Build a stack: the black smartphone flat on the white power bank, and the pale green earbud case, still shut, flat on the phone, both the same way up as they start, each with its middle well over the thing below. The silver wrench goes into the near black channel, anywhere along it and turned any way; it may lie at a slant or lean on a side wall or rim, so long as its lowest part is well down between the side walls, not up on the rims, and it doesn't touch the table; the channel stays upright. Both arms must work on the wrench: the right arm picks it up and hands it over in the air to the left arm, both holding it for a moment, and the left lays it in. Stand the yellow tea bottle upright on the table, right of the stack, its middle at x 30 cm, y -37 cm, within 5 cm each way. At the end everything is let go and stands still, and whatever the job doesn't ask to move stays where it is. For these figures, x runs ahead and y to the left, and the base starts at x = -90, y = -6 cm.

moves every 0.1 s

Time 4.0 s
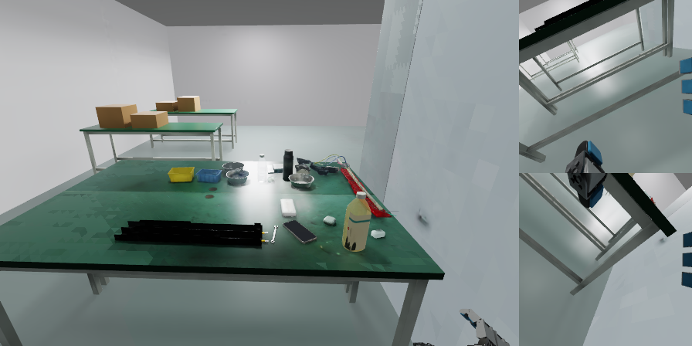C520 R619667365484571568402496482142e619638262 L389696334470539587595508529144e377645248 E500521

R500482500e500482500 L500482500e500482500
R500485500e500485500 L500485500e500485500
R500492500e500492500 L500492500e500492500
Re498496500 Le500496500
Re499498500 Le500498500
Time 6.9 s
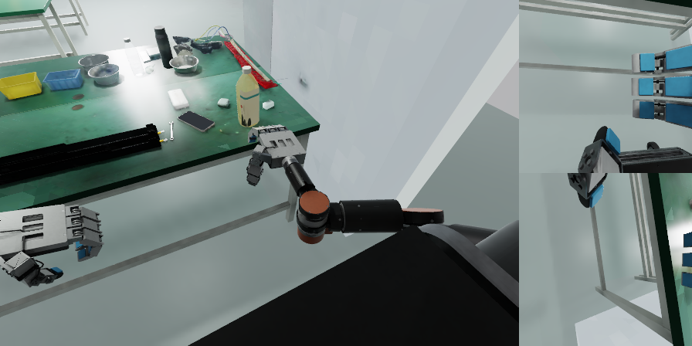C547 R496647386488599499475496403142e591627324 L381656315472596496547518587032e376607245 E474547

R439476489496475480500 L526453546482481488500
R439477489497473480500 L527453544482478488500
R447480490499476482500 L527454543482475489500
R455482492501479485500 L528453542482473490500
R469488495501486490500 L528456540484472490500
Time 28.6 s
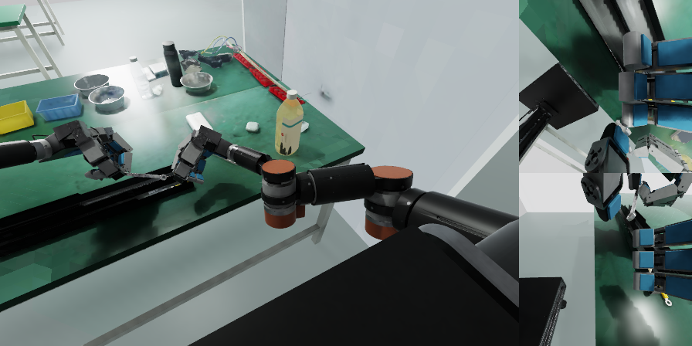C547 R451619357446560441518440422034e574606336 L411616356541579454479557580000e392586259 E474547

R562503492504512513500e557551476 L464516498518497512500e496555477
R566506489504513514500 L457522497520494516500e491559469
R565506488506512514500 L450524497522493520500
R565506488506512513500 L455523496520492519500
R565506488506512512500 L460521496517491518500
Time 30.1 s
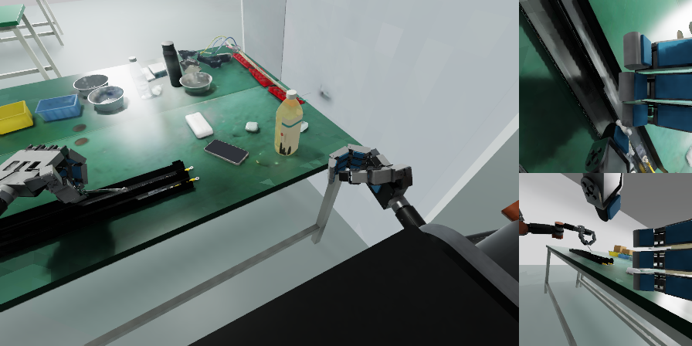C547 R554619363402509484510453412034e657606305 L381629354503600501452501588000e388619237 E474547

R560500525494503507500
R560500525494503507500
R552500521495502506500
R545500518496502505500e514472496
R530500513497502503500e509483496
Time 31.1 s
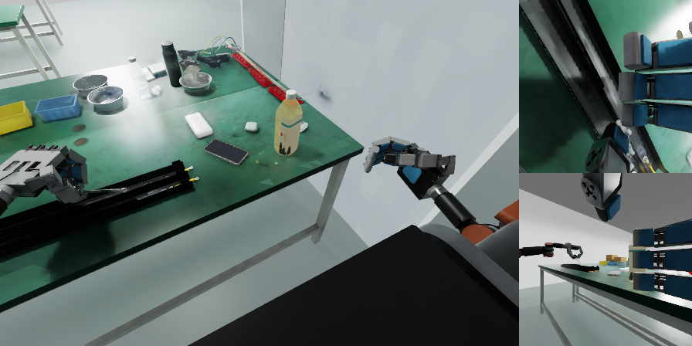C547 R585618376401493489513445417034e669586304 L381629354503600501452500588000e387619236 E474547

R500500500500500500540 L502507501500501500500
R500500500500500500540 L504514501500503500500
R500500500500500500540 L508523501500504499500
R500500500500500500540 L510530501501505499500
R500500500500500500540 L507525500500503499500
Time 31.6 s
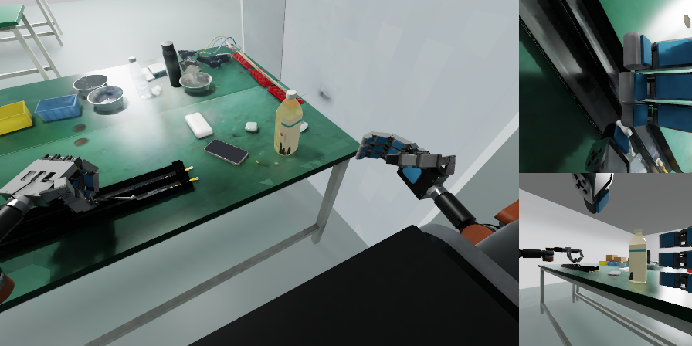C547 R585618376401493489513445417108e669586304 L384640355503600502458499591000e388619235 E474547

R500500500500500500539 L503516500
R500500500500500500524 L501507500
R500500500500500500509 L501502500
hold
hold
hold
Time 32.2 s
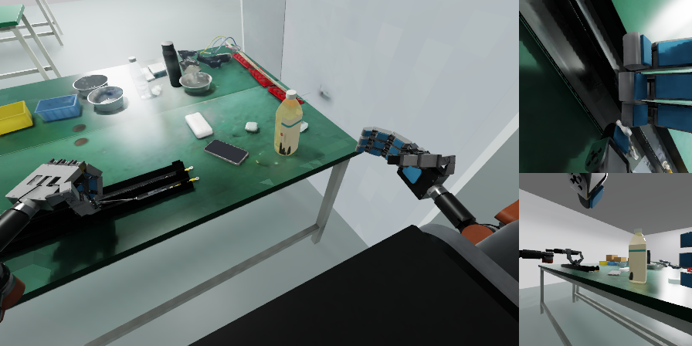C547 R585618376401493489513445417138e669586304 L385643355504600502458500591000e389620235 E474547

L500500500500501500517
L500500500500501500517
L500500500500500500511
hold
hold
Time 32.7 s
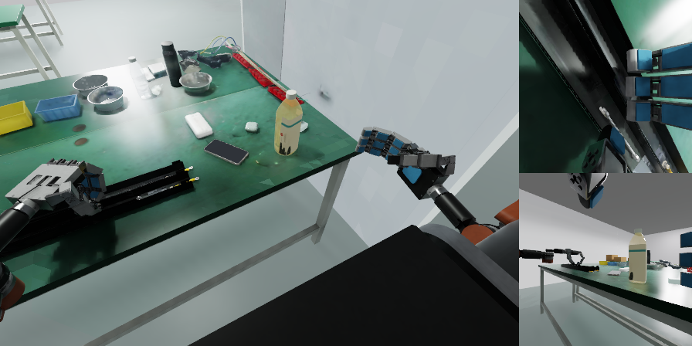C547 R585618376401493489513445417138e669586304 L385643355504600502458500591015e388620235 E474547

hold
L500493499
L500487499
L495476491
L492466483
L488467477
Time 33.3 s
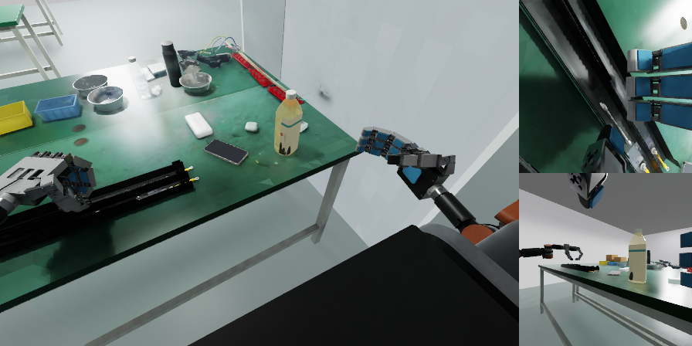C547 R585618376401493489513445417138e669586304 L383631350505600501459501591016e383621233 E474547

L487469474
L490479480
L493488488
L497495495
L499498499
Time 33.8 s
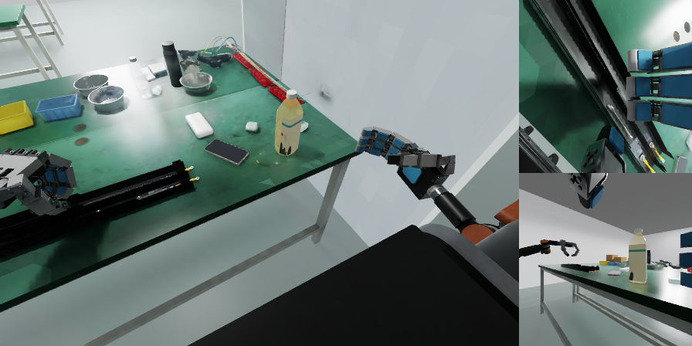C547 R585618376401493489513445417138e669586304 L380623342504600502458500591016e378622229 E474547

hold
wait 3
B505501501
B510502503
B515502504
B519503505
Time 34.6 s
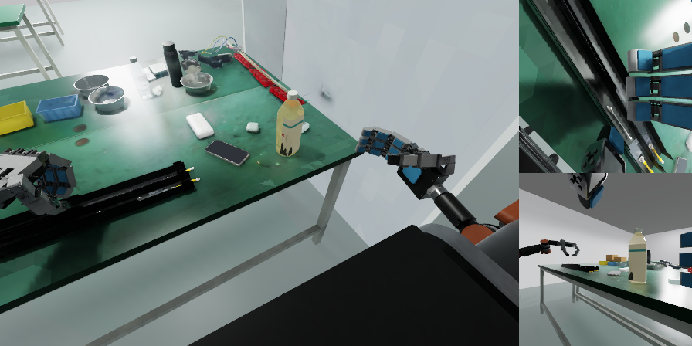C547 R584618377401493489513445417138e669586305 L379623343504600502458500591016e378622230 E474547

B520503506
B520504506
B520504506
B520504506
B520504506
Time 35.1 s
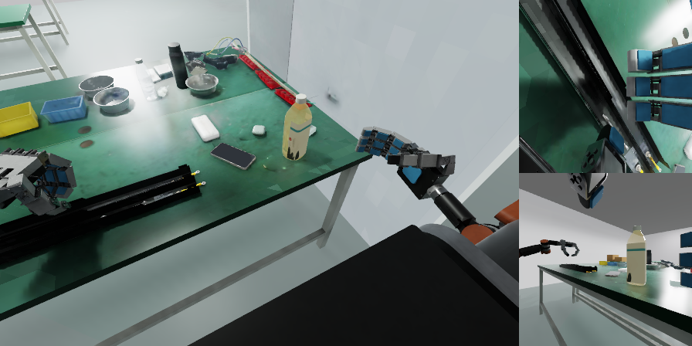C547 R587618376401493489513445417138e671585303 L381622342504600502458500591016e380621229 E474547

B520504507
B520504507
B520504506
B520504506
B520504506
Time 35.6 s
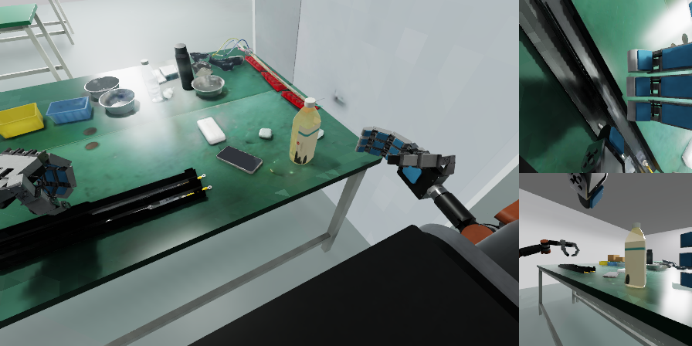C546 R586616378401493489513445417138e670584305 L381621344504600502459500591016e379620232 E474547

B520504506
B521504507
B521503507
B521503506
B520503506
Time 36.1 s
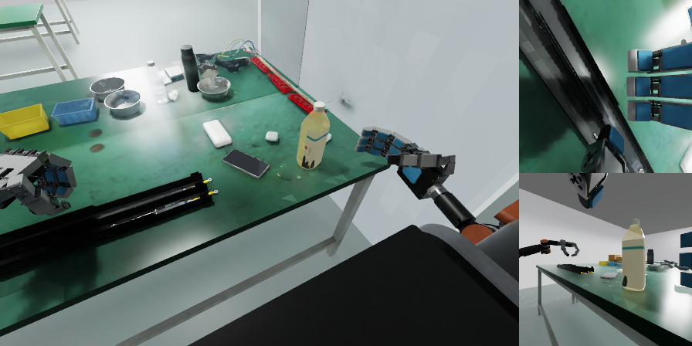C546 R580613379401493488514445418138e665581308 L375618343504600502457500590016e375617230 E474547

B520504506
B520504506
B520504507
B520504507
B520504507
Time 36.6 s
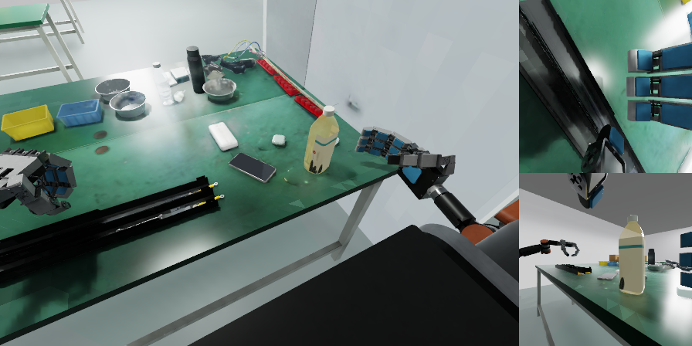C547 R584620376401493489513445417138e668587304 L379624342504600502458500591016e377623230 E474547

B520504506
B520504506
B520504506
B520504506
B520504506
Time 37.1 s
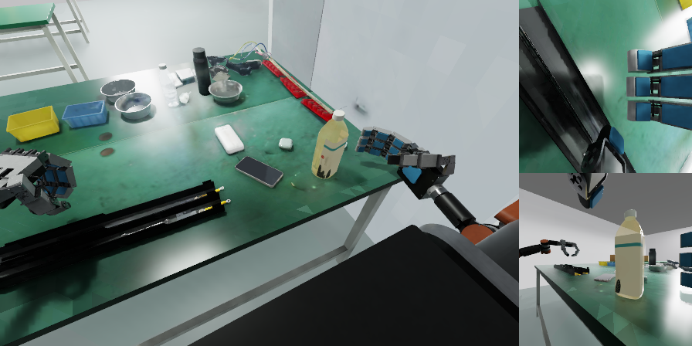C548 R588621376401493489513445417138e672588303 L383625341504600502458500591016e381624229 E474547

B520504507
B521504507
B521504506
B521504506
B520504506
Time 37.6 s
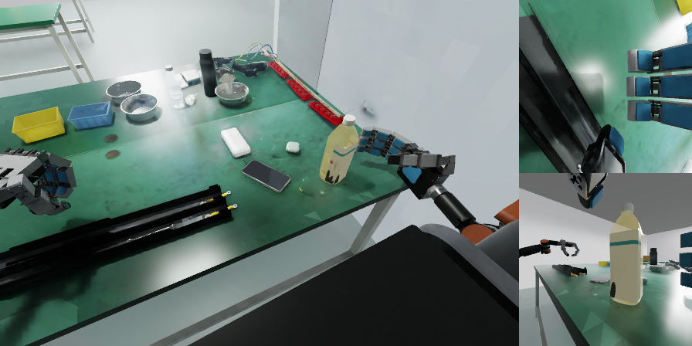C547 R585620376401493489513445417138e669588304 L379624342504600502458500591016e378624229 E474547

B520503506
B520503506
B520503507
B520504507
B515503505
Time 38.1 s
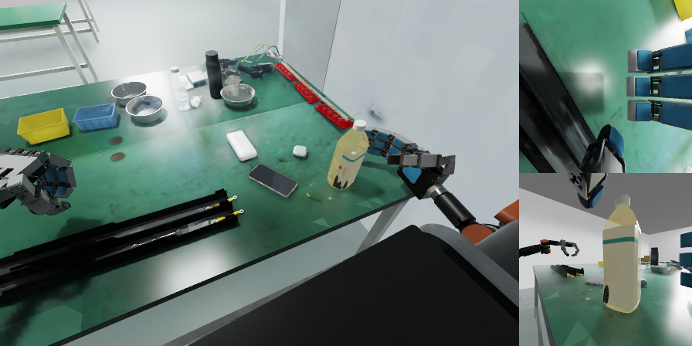C548 R585619376401493489513445417138e669586303 L379623342504600502458500591016e378622229 E474547

B511503503
B506502502
hold
hold
hold
hold
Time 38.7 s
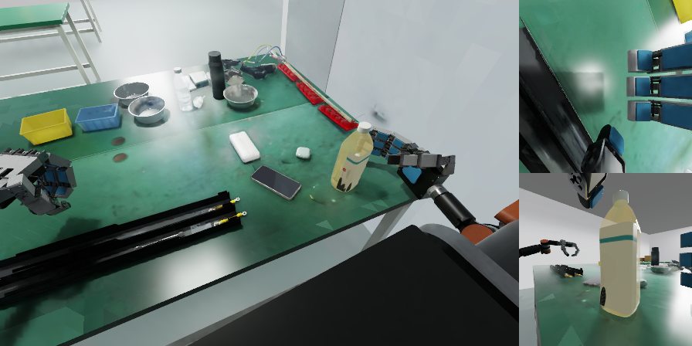C547 R585617377401493489513445417138e669586304 L380622343504600502458500591016e378621230 E474547

R493501500500501500462
R487502499500501500462
R474503499499502501506
R462505499499503501505
R461503501500503502500
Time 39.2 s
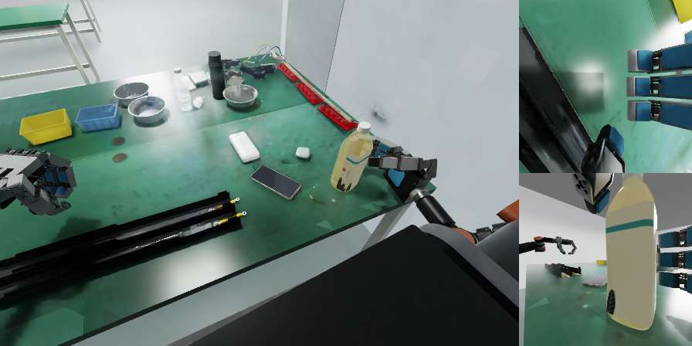C547 R572620376400494493510445417099e664597304 L380622343504600502458500591016e378621230 E474547

R464501504
R469500506
R474499507
R480499506
R485499505
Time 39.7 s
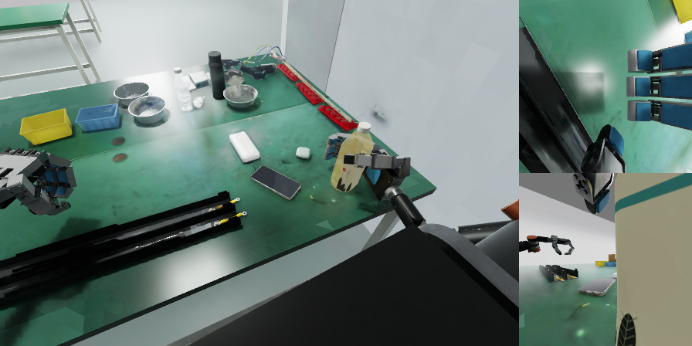C547 R558620379400493494509445417099e655609306 L380622343504600502458500591016e378621230 E474547

R492499502
R498499500
hold
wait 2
R500500500500501500493
R500500500500501500493
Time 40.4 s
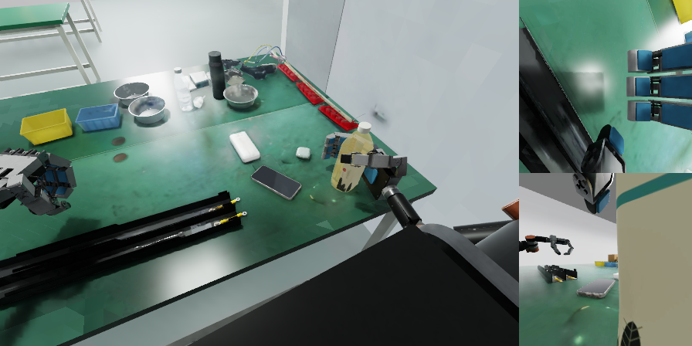C547 R557620380400492494509445417095e653610307 L380622343504600502458500591016e378621230 E474547

R500500500500500500485
R500500500500500500485
R500500500500500500485
R500500500500500500485
R500500500500500500485
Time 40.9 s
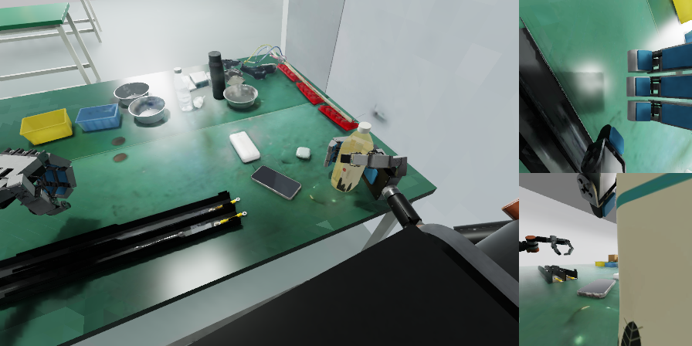C547 R557620380400492494509445417056e653610307 L380622343504600502458500591016e378621230 E474547

R500500500500500500485
R500500500500500500485
R500500500500500500485
R500500500500500500485
R500500500500500500485
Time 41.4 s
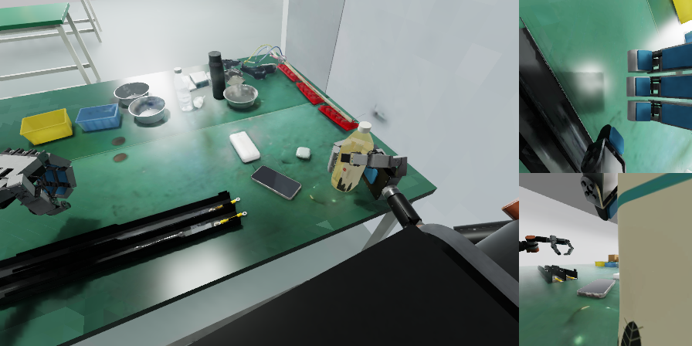C547 R557620380400492494509445417032e653610307 L380622343504600502458500591016e378621230 E474547

R500500500500500500486
R500500500500500500486
R500500500500500500493
R500500500500500500493
R500496500500500500493
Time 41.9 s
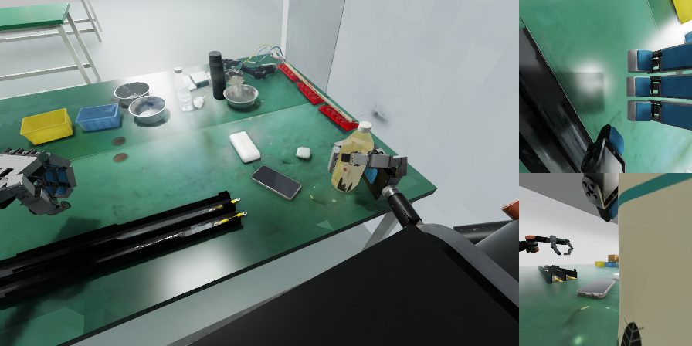C547 R557620380400492494509445417030e653610307 L380622343504600502458500591016e378621230 E474547

R499491500
R500481500
R501474500
R501479500
R500486500
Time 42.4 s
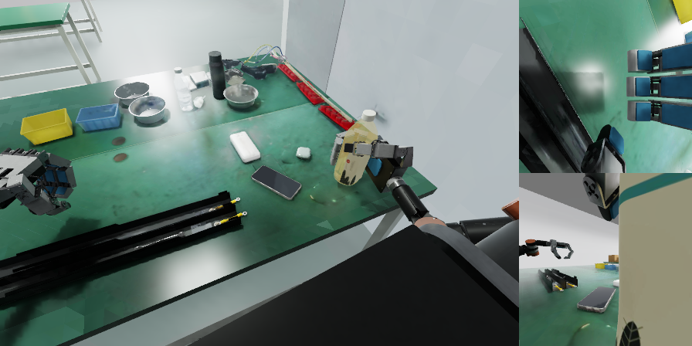C547 R557611380400493494509445417029e655608307 L380622343504600502458500591016e378621230 E474547

R500493500
R500497500e500502495
Re500503495
hold
hold
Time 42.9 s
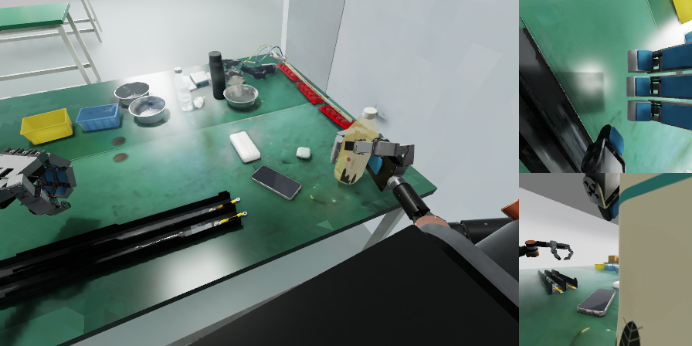C547 R557610380400493494509445417029e655609306 L380622343504600502458500591016e378621230 E474547

hold
R496499506500499500479
R491499512
R481498525500497500490
R471497536500495500490
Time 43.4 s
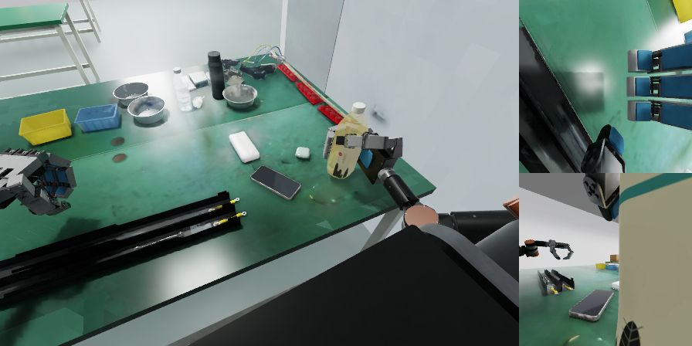C547 R551610388401493490512444418029e650610312 L380622343504600502458500591016e378621230 E474547

R465495546501494500490
R460495551501493501490
R459494552500494501490
R459494552500494500490
R459494552501493500490
